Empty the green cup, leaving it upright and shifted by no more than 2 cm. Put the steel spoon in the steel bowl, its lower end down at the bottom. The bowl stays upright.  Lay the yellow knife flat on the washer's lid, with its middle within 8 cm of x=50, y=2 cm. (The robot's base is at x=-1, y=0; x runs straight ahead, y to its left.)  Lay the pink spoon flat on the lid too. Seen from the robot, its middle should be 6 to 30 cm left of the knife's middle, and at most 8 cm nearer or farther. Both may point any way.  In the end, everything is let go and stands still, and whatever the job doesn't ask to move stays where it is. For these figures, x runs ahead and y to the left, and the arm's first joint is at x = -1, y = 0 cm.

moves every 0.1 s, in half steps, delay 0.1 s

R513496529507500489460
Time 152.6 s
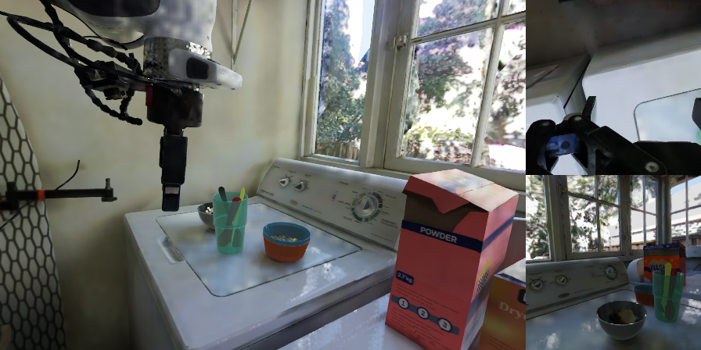C509 R466530347492600503466494594084e358449305

R524492556514500478460
R525492564516500478460
R522490576521500474470
R523486584523500469480
R518486572521502474490
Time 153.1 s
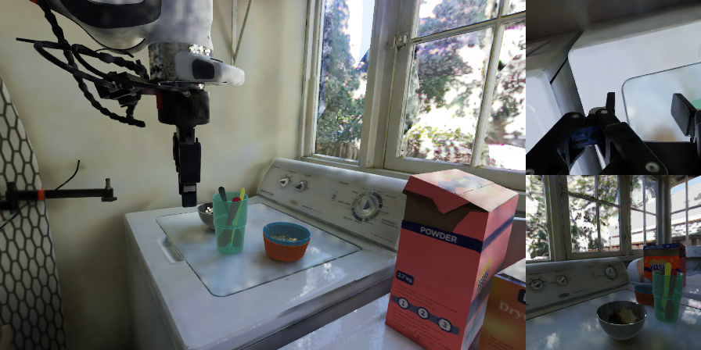C509 R472529356503599511464491593047e358449304

R516486575523502471500
R519484580525502469500
R516486571521502474500
R516488575521502474500
R521486580523502471500
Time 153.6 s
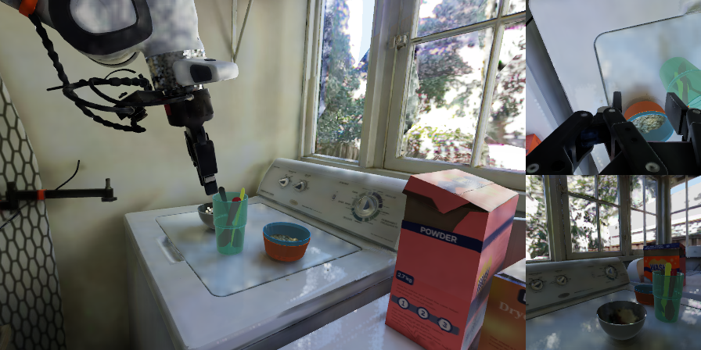C509 R477527370521595523461487591041e356450303

R518488568521502476500
R518488572521502474500
R520488570521502474500
R520488568521500476500
R513494549516500484500
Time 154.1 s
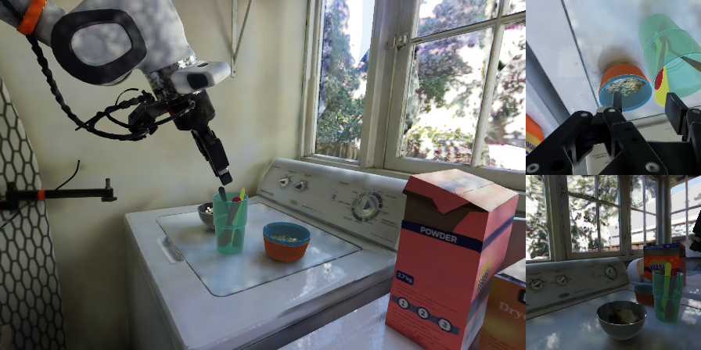C509 R482524383538586534458483589041e356450302

R513496543513502487500
R514496537511502489500
R512496539511502489500
R510496535511500491500
R509498531509500491500
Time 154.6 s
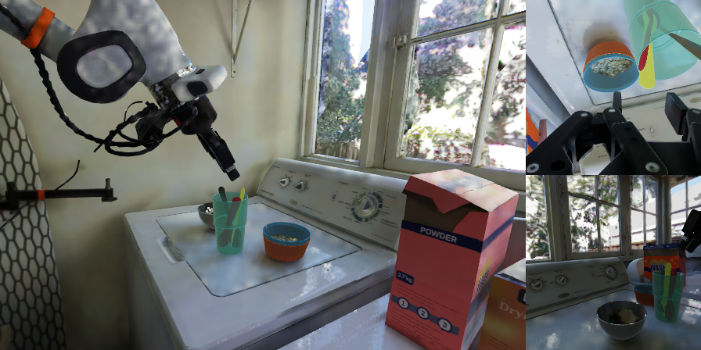C509 R485523390545580540456481588041e359449303

R507498527509500491500
R507498525507500493500
R507498523507500493500
R507496523507500493500
R504498518506500495500
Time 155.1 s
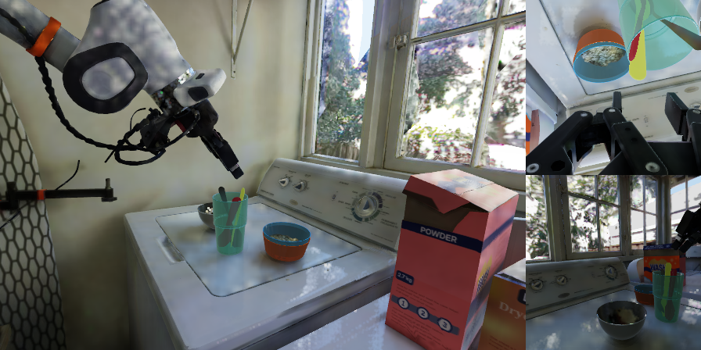C509 R487522394549576543455479587041e361448304

R501500512
R501500508
R499498506
R499498506
R499500506
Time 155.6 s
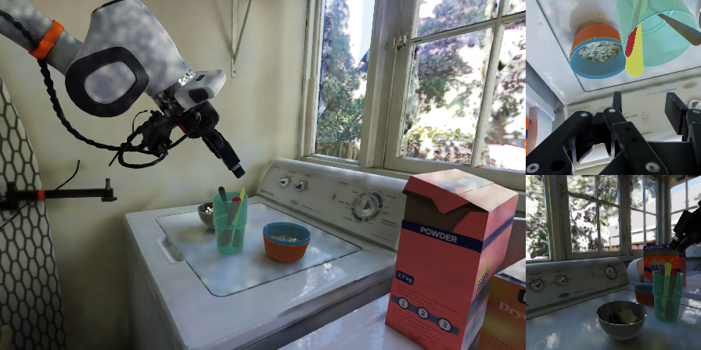C509 R487522395550574544455478587041e362448305

hold
hold
hold
hold
hold
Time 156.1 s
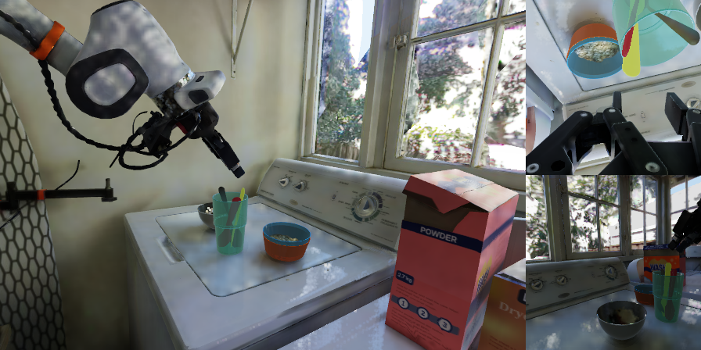C509 R487522396550574545455478586041e363448305

hold
R507524505504502502500
R513548511506502503500
R520566518506502503500
R526576521506502503500
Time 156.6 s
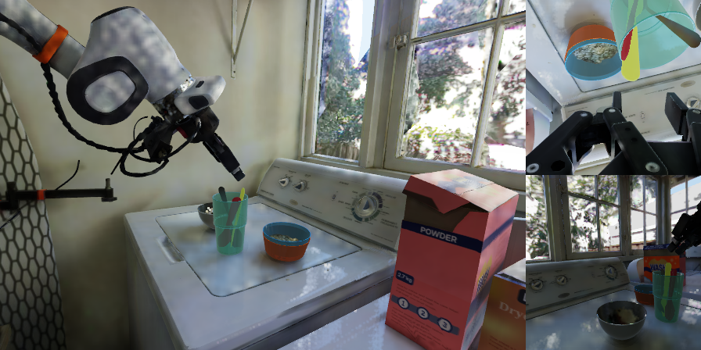C509 R488527397550573547455476586041e366448306

R528564519
R526550517
R519526512500500500460
R515508508500500500460
R511494507500500500461
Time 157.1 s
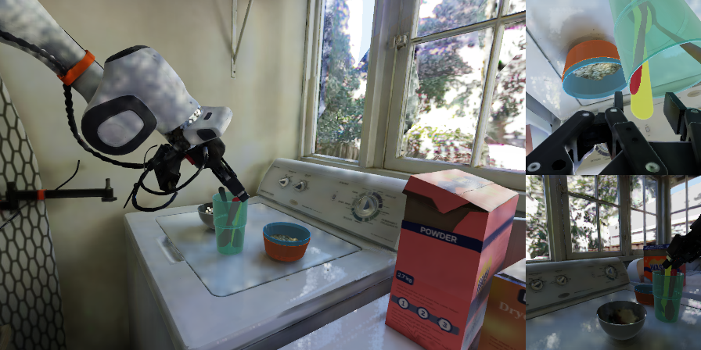C509 R490537400550573547456474586029e375446310

R511490505502500500471
R508492503500500500479
R508492503500500502479
R508494503500500502479
R506496501
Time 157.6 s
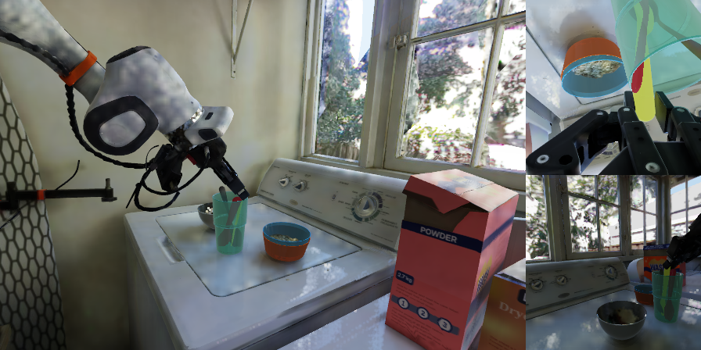C509 R491536400551572547456474586021e375446310

hold
hold
hold
R502482500
R508462499
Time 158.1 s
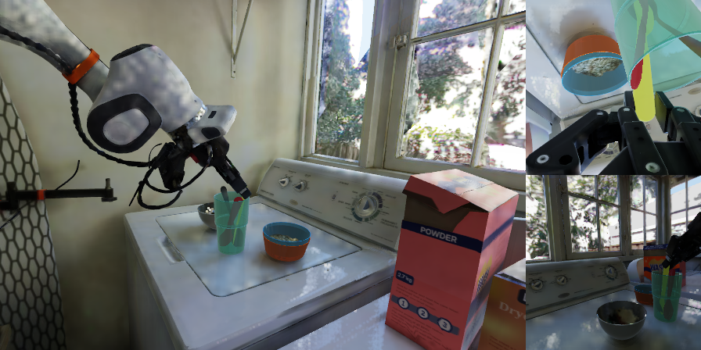C509 R492535400550573547457474586021e376446311

R514438496
R517418492
R513396489
R506382485
R502370482
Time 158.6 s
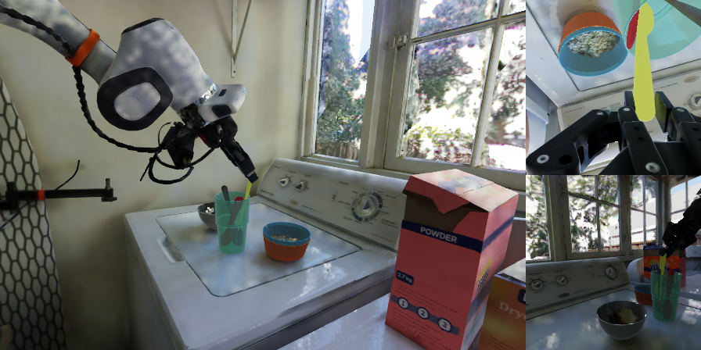C509 R496524401549573548456474586021e373447309

R500364480
R500364480
R502366480
R500408484
R499450490
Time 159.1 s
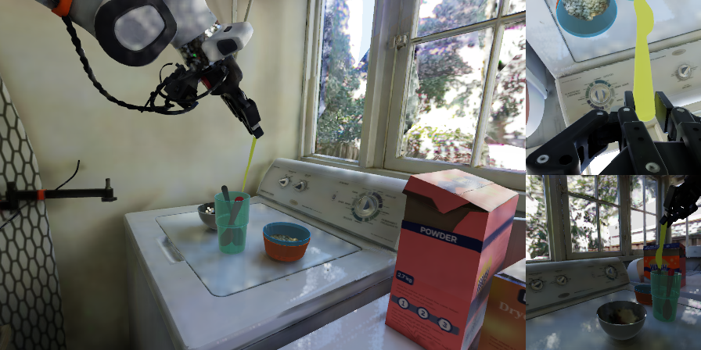C509 R497499398549572549455473585021e366447305

R497488494
R498506496496504500490
R498508496496504500490
R497508494496506498490
R498506496
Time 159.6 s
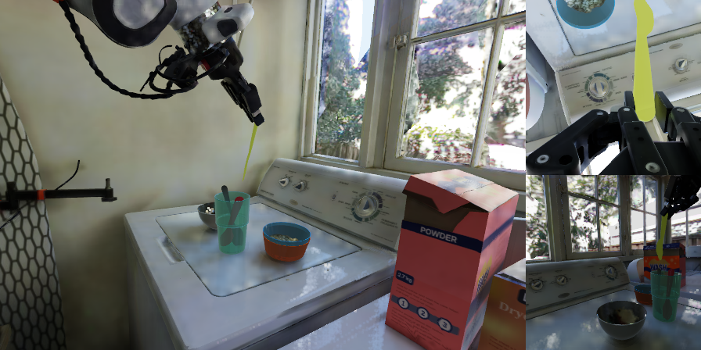C509 R497494398549573548455473585021e365448305

R498504496
R498504496
R500502496
hold
hold
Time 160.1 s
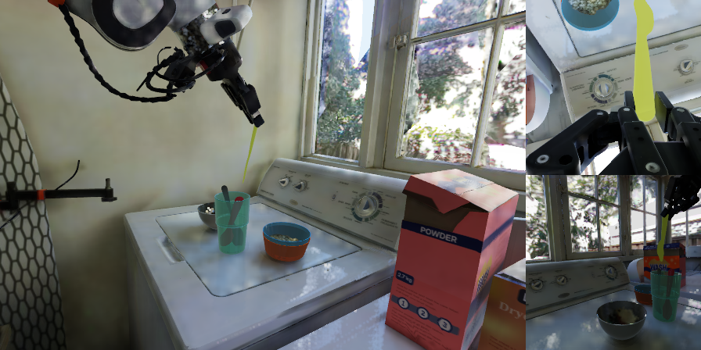C509 R497495397550573546457474587021e364448306

hold
hold
hold
hold
hold
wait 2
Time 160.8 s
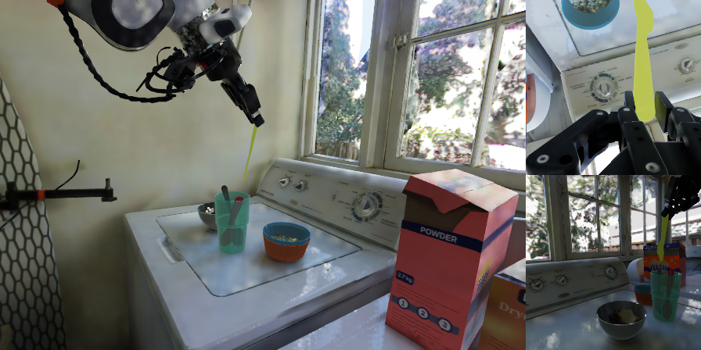C509 R497495397550573547457474587021e364448306

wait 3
R471496493504506514490
R442492484507512527490
R440490482507512529490
R429490474508514535490
R422496470509518541490
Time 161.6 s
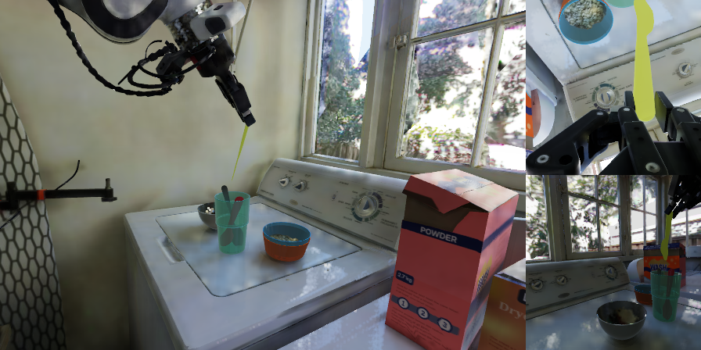C509 R491494396546576546464468588021e361448304

R430520471511520549490
R443538476514522553490
R466564482514522553490
R484584486514522553490
R495570490511516541490
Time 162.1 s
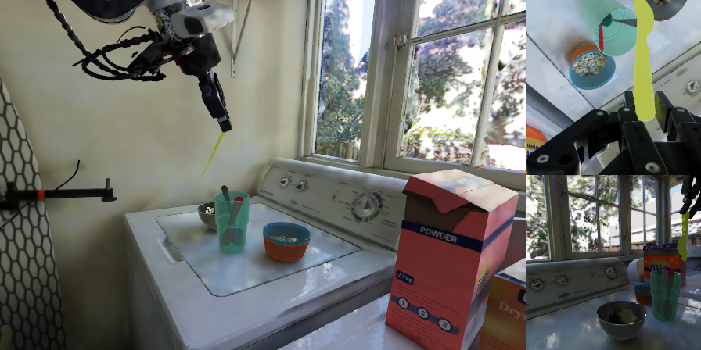C509 R481500390530584545487456589021e357450302

R503574494511516541490
R504578496513516543490
R502562500512514537490
R504568498512514539490
R504572498513516543490
